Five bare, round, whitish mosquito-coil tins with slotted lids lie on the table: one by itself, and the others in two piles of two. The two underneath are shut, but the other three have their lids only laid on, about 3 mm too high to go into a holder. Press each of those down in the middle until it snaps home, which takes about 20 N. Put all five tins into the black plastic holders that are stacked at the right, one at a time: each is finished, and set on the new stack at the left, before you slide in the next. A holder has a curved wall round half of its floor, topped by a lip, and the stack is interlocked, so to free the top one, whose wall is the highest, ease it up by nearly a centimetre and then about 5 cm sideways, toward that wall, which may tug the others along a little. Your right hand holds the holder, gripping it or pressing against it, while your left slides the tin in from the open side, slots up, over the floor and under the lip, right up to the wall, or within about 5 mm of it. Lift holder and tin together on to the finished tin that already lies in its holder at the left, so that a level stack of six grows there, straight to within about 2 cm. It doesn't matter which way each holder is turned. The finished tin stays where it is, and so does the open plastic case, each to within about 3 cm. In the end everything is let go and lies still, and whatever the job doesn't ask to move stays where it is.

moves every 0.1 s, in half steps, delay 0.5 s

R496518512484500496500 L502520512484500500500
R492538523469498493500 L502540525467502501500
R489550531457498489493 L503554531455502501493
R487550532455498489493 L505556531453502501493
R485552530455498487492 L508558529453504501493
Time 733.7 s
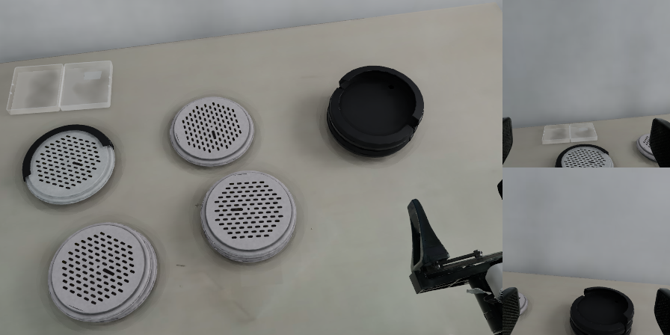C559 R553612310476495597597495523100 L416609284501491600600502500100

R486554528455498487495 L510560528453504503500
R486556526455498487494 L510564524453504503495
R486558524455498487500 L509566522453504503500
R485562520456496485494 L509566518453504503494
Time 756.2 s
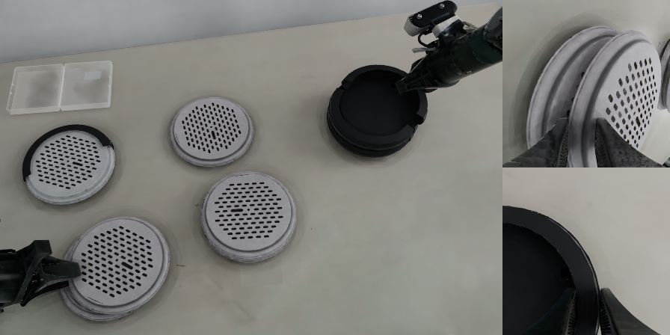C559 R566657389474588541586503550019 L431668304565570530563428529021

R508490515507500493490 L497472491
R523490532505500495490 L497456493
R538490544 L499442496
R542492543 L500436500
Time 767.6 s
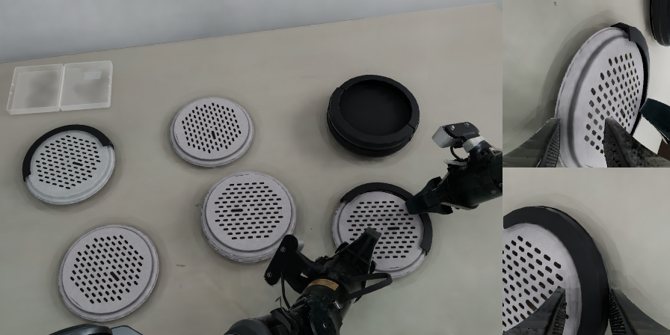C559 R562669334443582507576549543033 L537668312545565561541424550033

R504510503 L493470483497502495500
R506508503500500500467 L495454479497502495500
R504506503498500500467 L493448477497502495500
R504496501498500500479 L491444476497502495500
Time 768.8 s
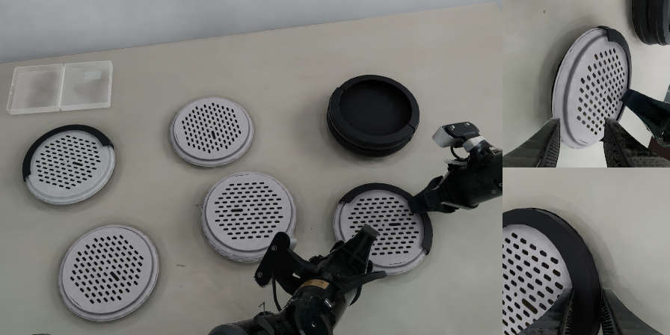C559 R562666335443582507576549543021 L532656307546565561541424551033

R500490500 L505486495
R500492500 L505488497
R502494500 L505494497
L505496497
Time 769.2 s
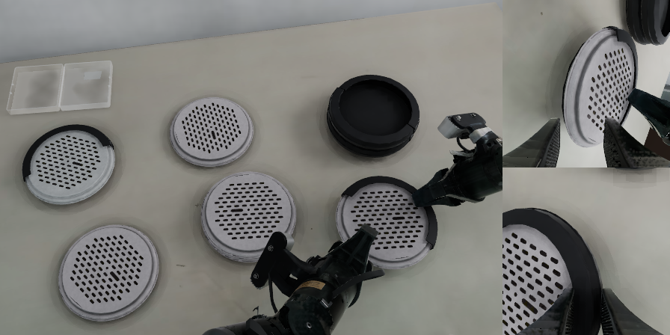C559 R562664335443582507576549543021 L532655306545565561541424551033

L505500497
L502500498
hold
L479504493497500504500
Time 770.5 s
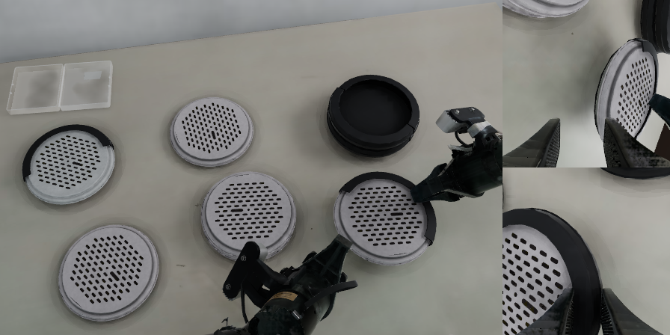C559 R559661336444582507576548543021 L520656301541570558546429553033

R428498509502514500490 L460506496499500506500
R415498511502516502490 L455506493501500508500
R436500508500514502490 L466506497
R438500511500514502490 L472506500
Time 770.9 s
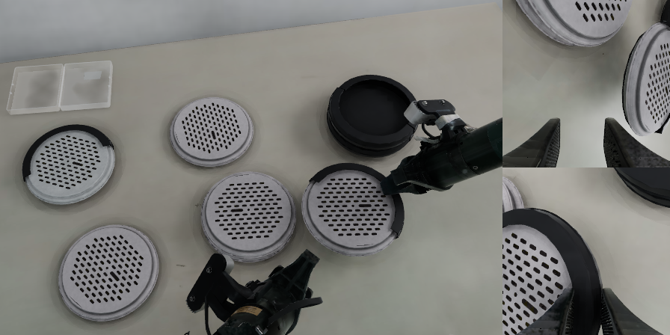C559 R546659337444582510579548538021 L509657297537574557551433554033

R429502513500516500490 L474504500501500504500
R417502516502516500490 L472504500
R437502513502514500490 L478504501
R439502515502514500490 L482504501499498504500
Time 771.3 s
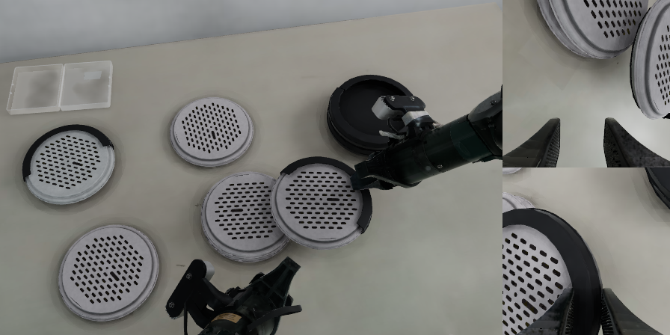C559 R534658339445582513580548535021 L503658295535575556553435554033

R432502520502516500490 L482504501
R417502524502518500490 L480504501
R438502519500514500490 L481506503
R438504519500514500490 L487504504
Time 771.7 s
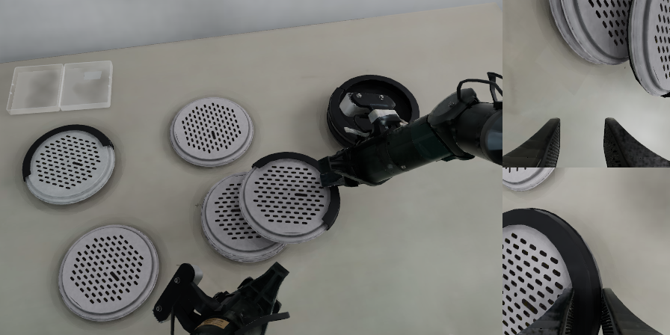C559 R523658339446583516582548530021 L500658294534576556555436553033

R432504522502516500490 L493502505
R419506524502516498490 L495502505
R440506519502512498490 L495504505
R440504519504512499490 L495504505
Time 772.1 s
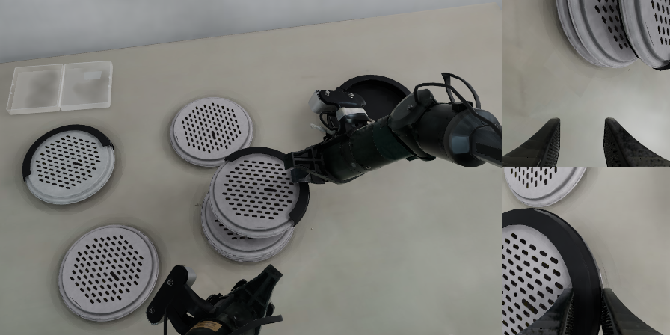C559 R511657341447583519584548525021 L498658293533576556555436554033

R432504520504512499490 L495504505
R419502524504516499490 L495504503
R440500519504512499490 L498502502
R440500519506512499490
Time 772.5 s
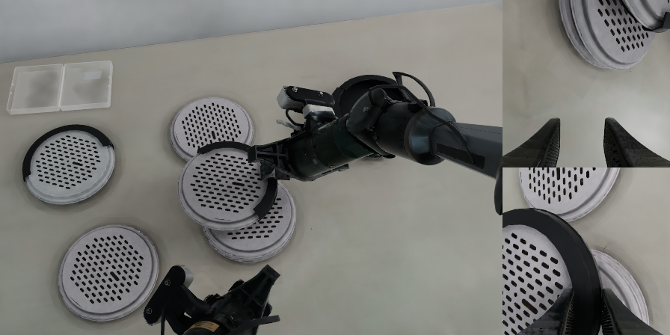C559 R500657342448583521585549519021 L498658293533576556555436554033

R430500522506512499490
R427500525506512501490
R420498522506512501490
R415496523506512501490
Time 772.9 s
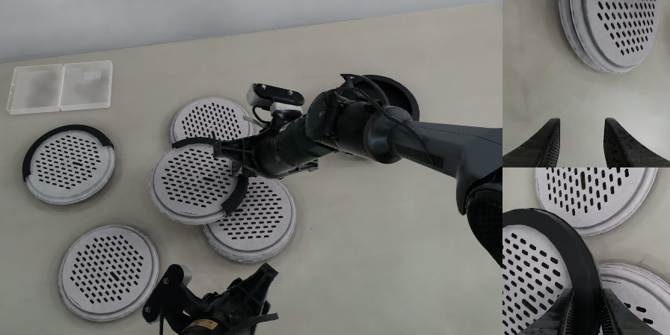C559 R489658344450584523587548513021 L497658294533576556555436554033

R422496520506512501490
R420496518506512503490
R416498517506512503490
R410498517506512503490
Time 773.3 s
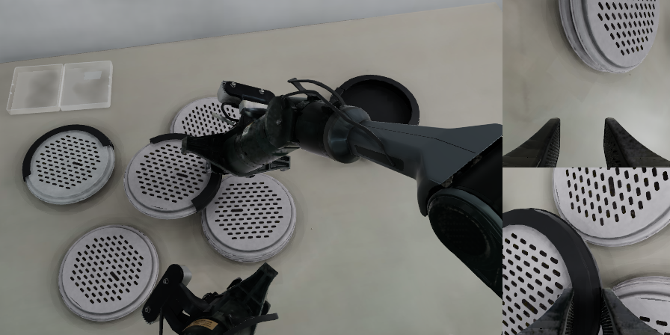C559 R479658346453584526588547509021 L497658294533576556555436554033

R406496516504512503490
R405494516504512503490
R417494514504510503490
R417496512506510503490
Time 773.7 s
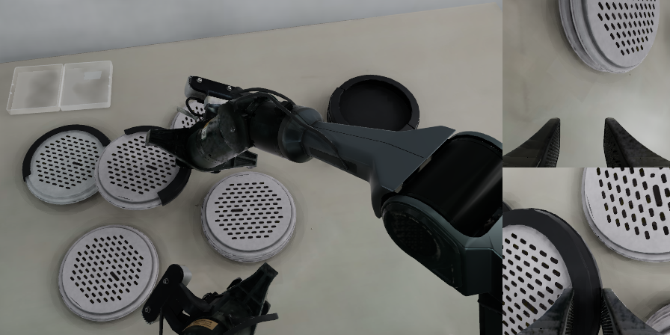C559 R465659349456585530589545502021 L497658294533576556555436554033

R413498513506510503490
R413500513504508503490
R420500510504508503490
R438510507504504503490
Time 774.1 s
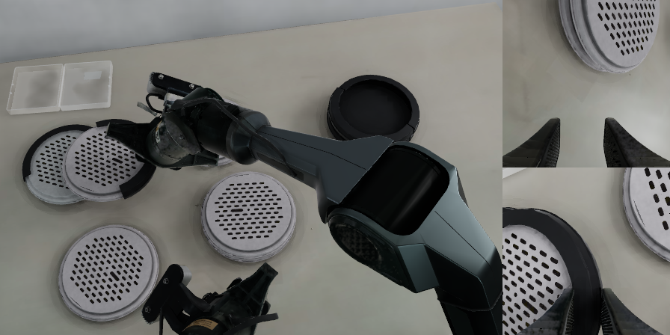C559 R453659351459585533589545496021 L497658294533576556555436554033

R455518505504504503490
R471524504506502503490
R481524503506500503490
R483510503505498505490
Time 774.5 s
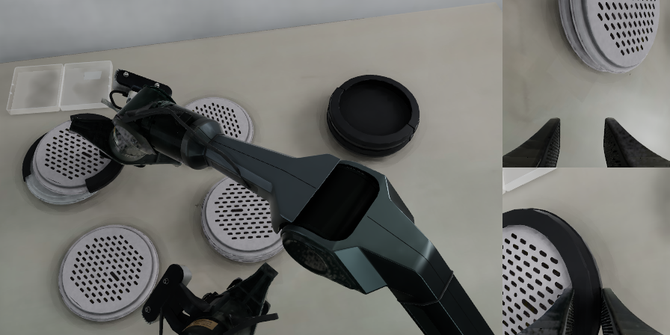C559 R440660353462585536589544491021 L497658294533576556555436554033

R484506502505496505490
R486504502505496505515
R486504502505496505515
R486504502505496505512
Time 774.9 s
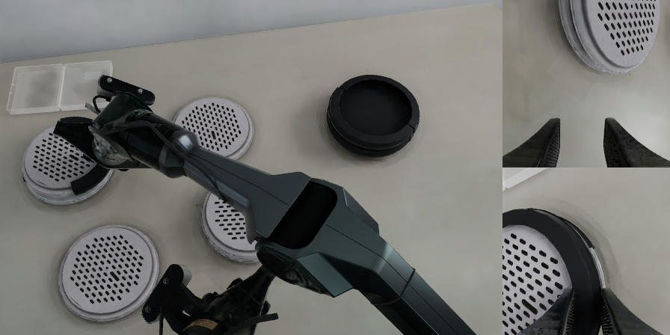C559 R437664354464586536589543488021 L497658294533576556555436554033

R488506500
R492508499
R494508497
R502496490
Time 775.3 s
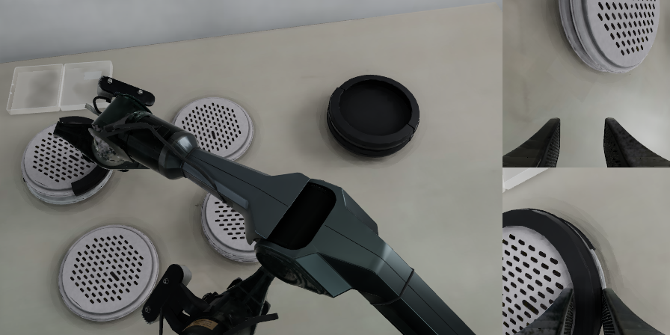C559 R436664354463585537589544488033 L497658294533576556555436554033

R506486487
R510480489
R507468493
R507468495
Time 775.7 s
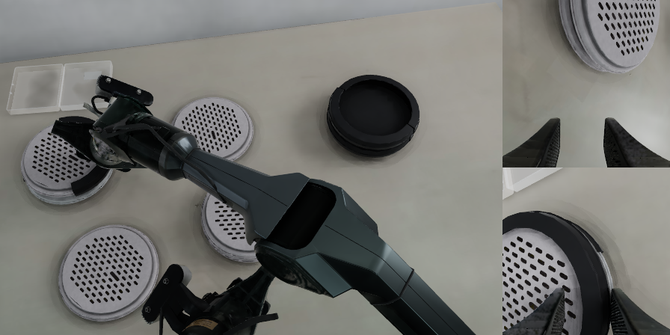C559 R435664354461584538588546489034 L497658294533576556555436554033

R507470497
R507472495
R507472495
R507474497
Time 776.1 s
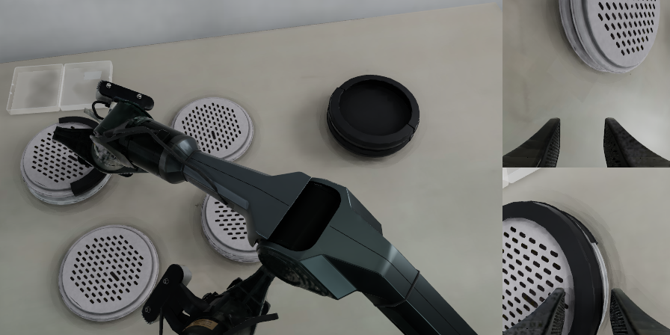C559 R436664352462585537589545490034 L497658294533576556555436554033

R504478499
R502482500
R500486502
R500486502
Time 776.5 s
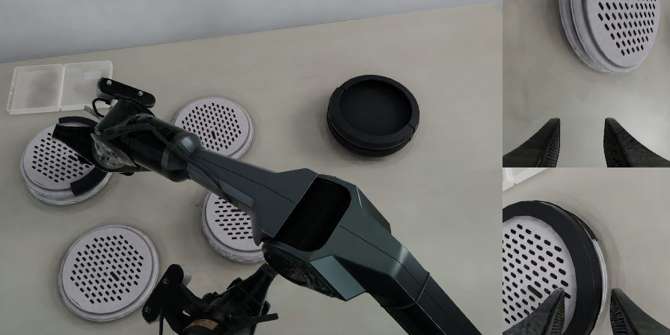C559 R437661351461584537589545491034 L497658294533576556555436554033

R500486502
R500486502
R500488502
R500490502
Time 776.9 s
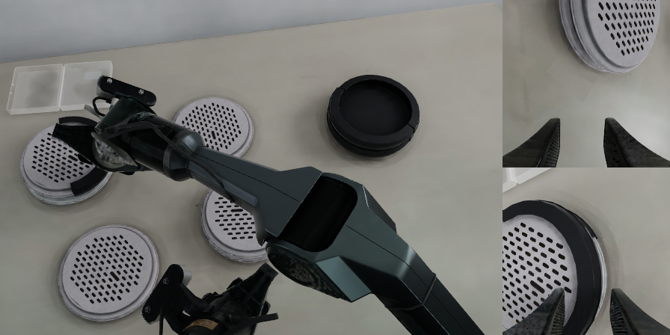C559 R438660350461584537589545491034 L497658294533576556555436554033

R500494500
hold
hold
hold
hold
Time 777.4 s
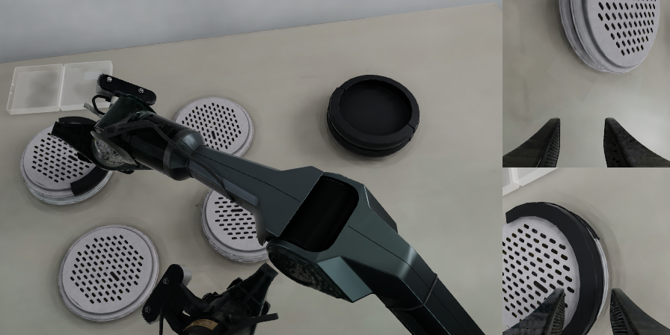C559 R438658351461584538589546490034 L497658294533576556555436554033

hold
R526500514496508497500 L508496511500506500500
R550502530493516495500 L516492525498512498500
R571504537489522494500 L521490534499518496500
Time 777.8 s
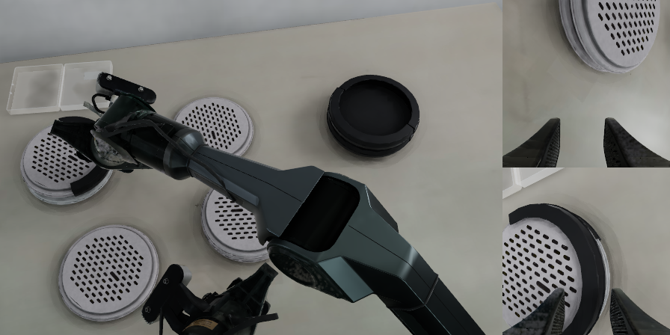C559 R438658351461584538588546490034 L497658294533576556555436554033

R590510548487526494500 L521490534499520496500
R596512549485526494500 L521492534499522496500
R566512532489518494500 L517494521500518498500
R563510526488518496500 L513496522500518498500
R569512523486522496500 L510496526500520500500
R582512523484524496500 L509496534500522498500
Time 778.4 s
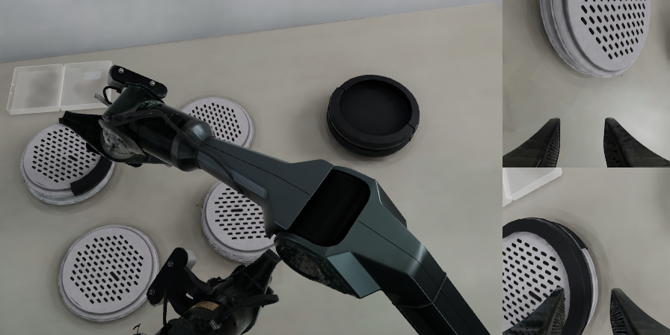C559 R445657355466586538588544481034 L499657299538576553556436552033

R564512520486520498500 L509496522500518500500
R568510519486520498500 L505498521500518500500
R574512517486522498500 L503498523500520500500
R586512517484526498500 L499498530500524500500
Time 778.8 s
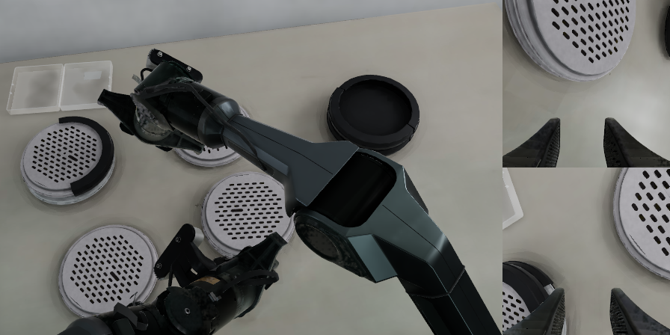C559 R456657360472588538587540470034 L501656304543575550560435547033

R565512514486522498500 L501498520500518500500
R567512512486522498500 L499500518500518500500
R573512509486524500500 L495500521500520498500
R586510509484526500500 L491500529500524498500
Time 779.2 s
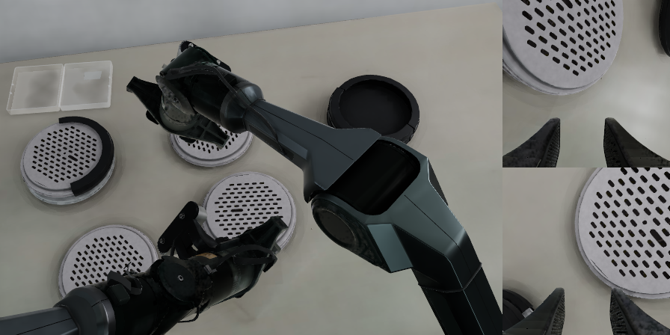C559 R467657364478591536583537459034 L502656309548575545563435542033

R566510508486522500500 L495498519500518498500
R568510504486522500500 L493498517500516498496
R575512501484524500500 L487498518500520500500
R585510499482528499500 L482500526500524500500
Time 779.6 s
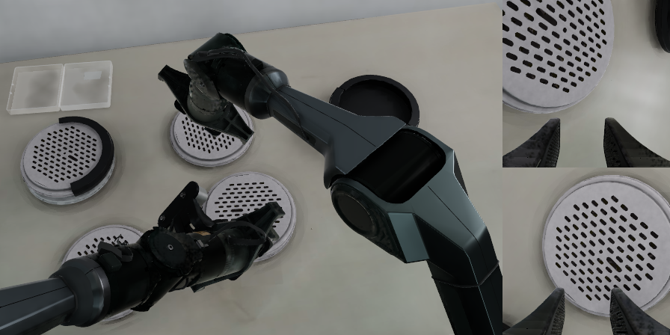C559 R478657367483593533578533447034 L501656314552575540567435536033

R597510503482532499500 L476500527500524500500
R597508499484532500500 L472500524500526500500
R592508496484532500500 L472500522500524498500
R590508492484532502500 L467502519500526498500
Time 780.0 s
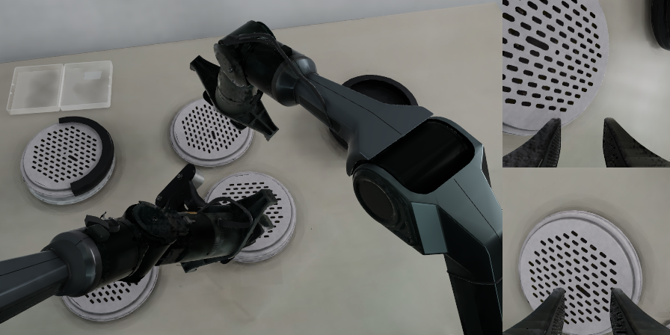C559 R489657369488595530572530437034 L499656318556575536568434531030

R591506488482534501500 L463504519500526498500
R587506487484532502500 L461502516500526498500
R588506483484532502500 L460504512500524498500
R588506481484532502500 L458506508498524498500
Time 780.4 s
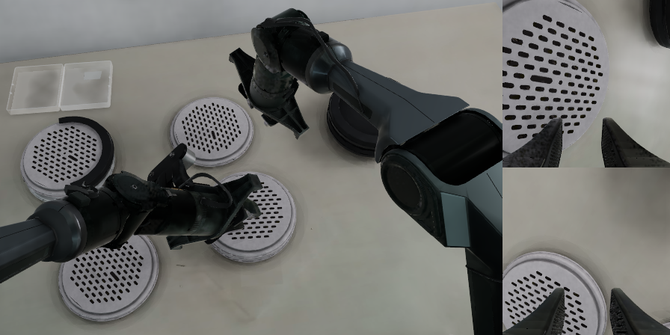C559 R504656370493596526560524424034 L494656324560574529571433523030

R582506480483532503500 L461508504498522500500
R583504476483532503500 L464508500496520499500
R583504470483534503500 L468508497496518499500
R575504471483532503500 L472508496496514497500
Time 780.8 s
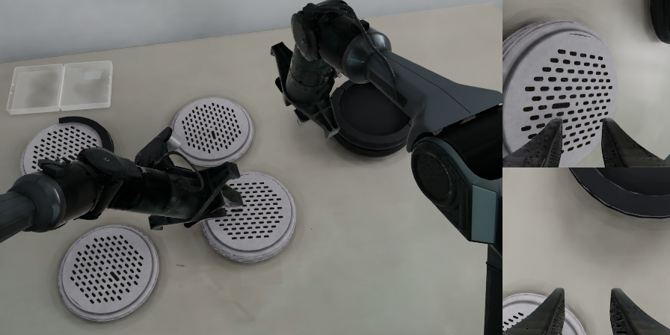C559 R519655370497598520546519414034 L487657328565573522572432515030

R567504472485530504500 L477508492496512497500
R557506472487526504500 L481506493496512497500
R549506473487524504500 L483504493496510499500
R536508477489518504500 L489502492498508500500
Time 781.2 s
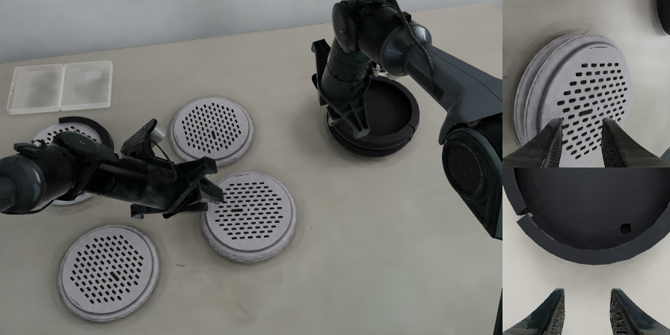C559 R532654368500599515531515406034 L481659330567573515572432509030

R530508478489516504500 L489502492498508500500
R525508480490514502500 L491502493498508498500
R523506479491512503500 L491504493496506497500
R521508479491512503500 L491502493496506499500
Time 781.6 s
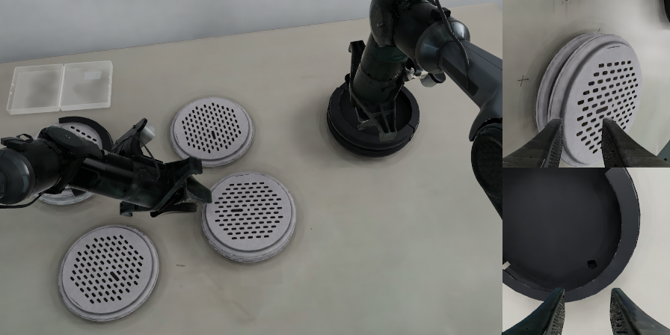C559 R543653365501599511516510402034 L476660330568572510572431507030

R515508482491510503500 L495500491498506500500
R515508482491510503500 L495500491498506500495
R515508482491510505500 L493502493498506498495
R517508482491510505500 L491502493496506497500
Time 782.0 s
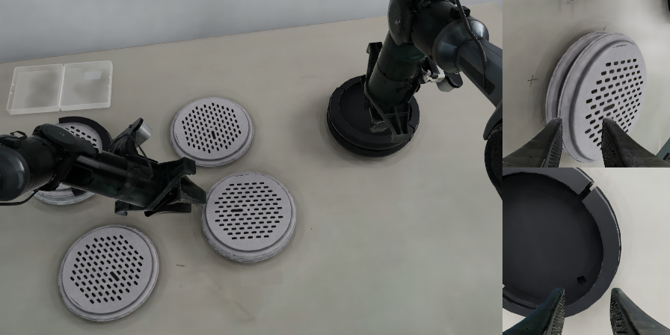C559 R547652364501600509511509401034 L475661330569572509572431506030

R513510484493508503500 L493502493
R506510485493506503500 L497498491
R502510486493504503500 L501498492
R502510490493504503500 L501498492
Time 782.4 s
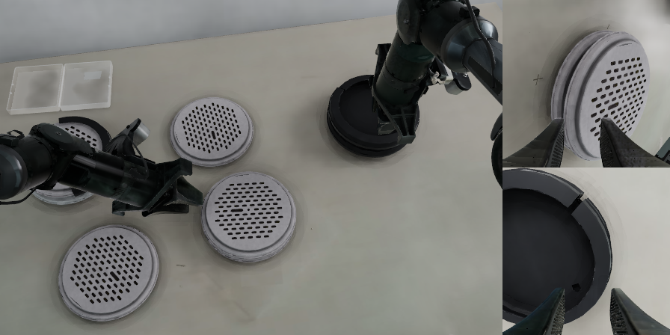C559 R549652363501600508507508401034 L474661330569572507572431505026

R502510490493504503500 L501498492
R502510490495504503500 L501498492
R501508492495504503500 L501498494
R501508494 L501498496
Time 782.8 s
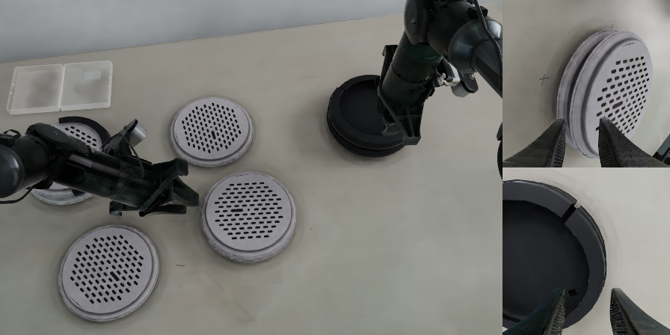C559 R551652362501600507505507400034 L473662330570572506571430506026

R501504496
R500504498
R500504498
hold
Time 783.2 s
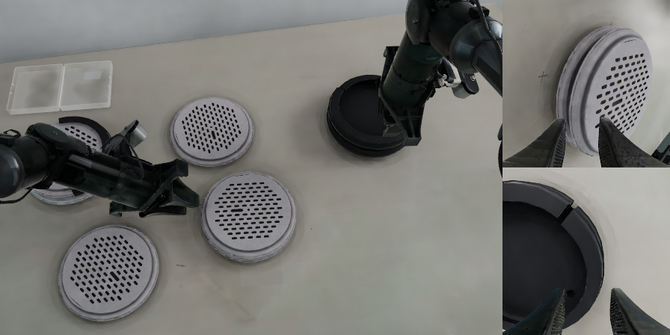C559 R551653361500600505504505400034 L473662329570571505571430505026

hold
R498516498500502500500 L516514500
R497528495500504500500 L532530501
R496538497500506500500 L542532504
R495542503502506500500 L550528506
R495538507 L543516509
R495534509 L537508510
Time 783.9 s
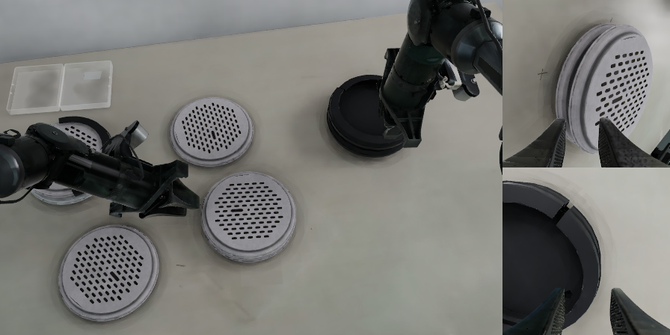C559 R551653360500600504503504400034 L473662329570571504571430505026

R495526509 L527514508
R495522507 L521522507500494500500
R495520507 L519522507500494500500
R495518507 L521518507
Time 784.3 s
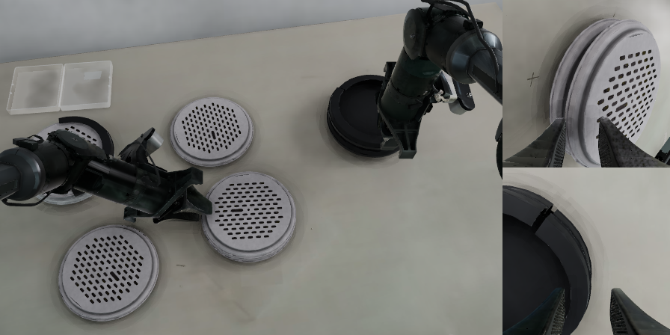C559 R551659359500600502499502400034 L479666329570571503571430504026

R495512507504500499465 L517514505502496502475
R495506505504500499465 L512516502500496502475
R495496505502500500481 L506504501500496502479
R497486506500498500483 L502492502499496504480
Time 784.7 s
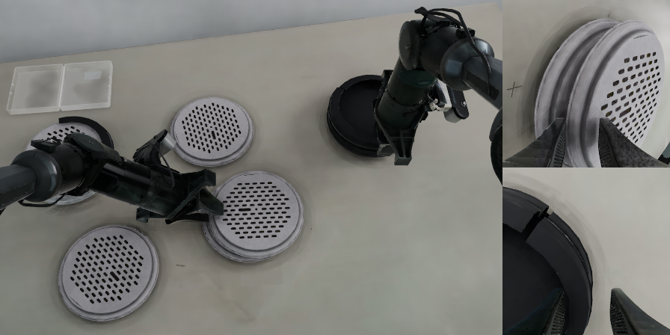C559 R551663359500600502499502400034 L483668329570571504571430504026

R485486490500498500483 L502476502499496504480
R471486477502496500483 L502458500
R461486464 L502444500
R455488463 L504442499502500500481
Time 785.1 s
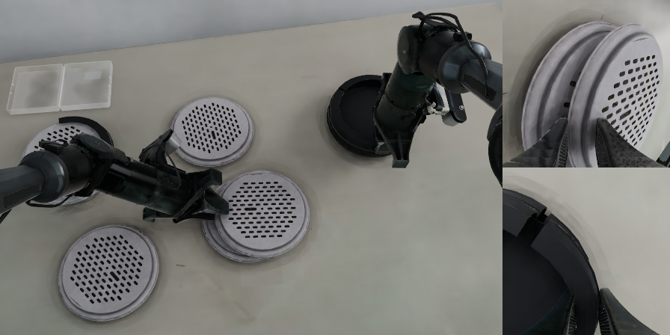C559 R551665359500600503498503400018 L484668330571570504570429504021

R460488470506498501490 L504448499502500500483
R467460481508498501490 L504442499500500500484
R472432484506498501490 L504432499500500500485
R481440495508498501490 L506444499500500498485
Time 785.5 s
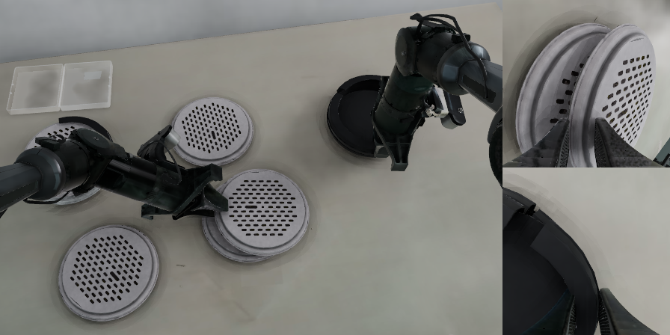C559 R548664353500600500498500400018 L484662330570572505571430505018

R488462498 L507462497
R491480507 L507478497
R493484509 L506484499
R493486507 L506484499
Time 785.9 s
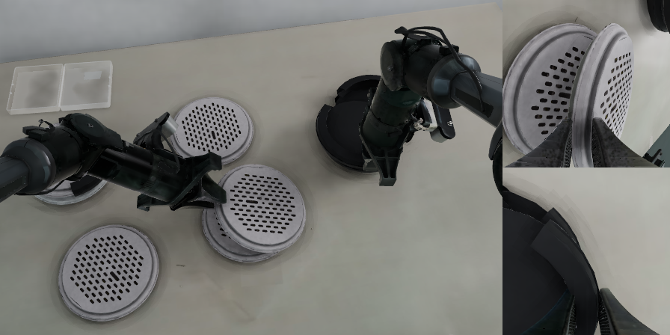C559 R544660349500600501498501400018 L484656330569572504572431505015

R493486509 L506484499
R495488507 L506488501
R497490508 L504492501
R499494504 L502496500
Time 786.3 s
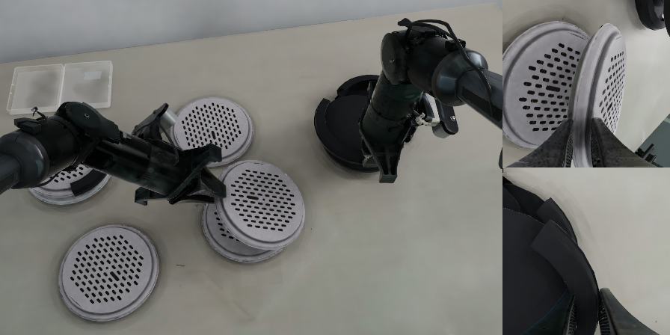C559 R543657348500600501498501400018 L485653330569572504572431505015

L502496500
hold
hold
hold
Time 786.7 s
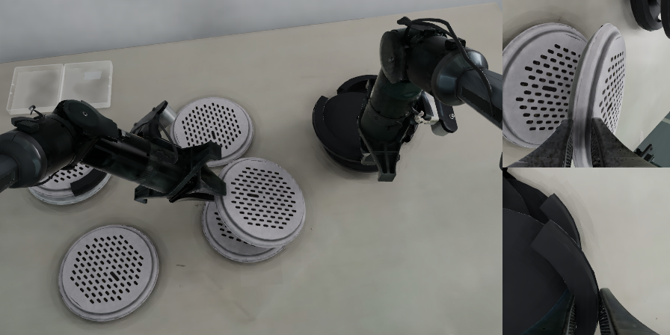C559 R542656349500600503499503400018 L485652330569572505572430505015

hold
R509502495500484500490
R516502488500468498490
R523504481498456498490
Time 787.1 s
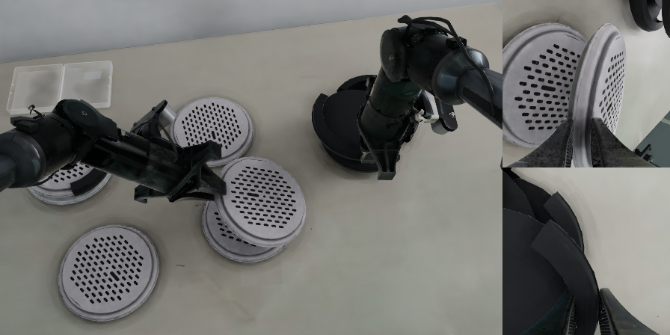C559 R542655349500600503499503400018 L485651330570572505571430505015

R528508478498452498490
R532508477498452498490
R530508478500452498490
R530508478500452500490
R527508480500452500490
R527508480498452500490
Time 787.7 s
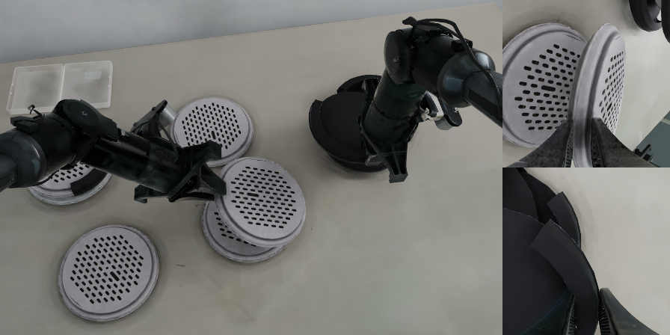C559 R544655347500600503519503402018 L485651330570572505571430505015

R526508478498452500490
R526508478500452500490
R526508478500452500490
R526508478500452500490
